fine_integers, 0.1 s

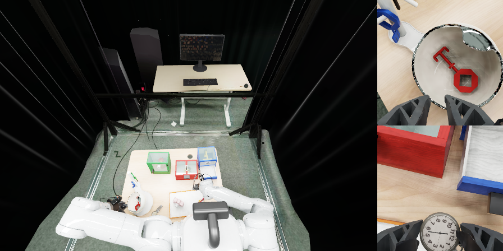R 339 -21 87, 41 8 -91, 20 -98 1, 39. L 218 501 136, 37 -26 -89, -58 -81 0, 14. Camera -57 72 1274, 64 -1 -77, -3 -100 -1
33944,-2098,8708,-30173,-3144,-6673,3876,21832,50054,13611,27877,-8954,6681,1395

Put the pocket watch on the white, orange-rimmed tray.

31299,418,7547,-29858,-4000,-6602,3255,19279,47941,13950,28502,-8074,6263,1886
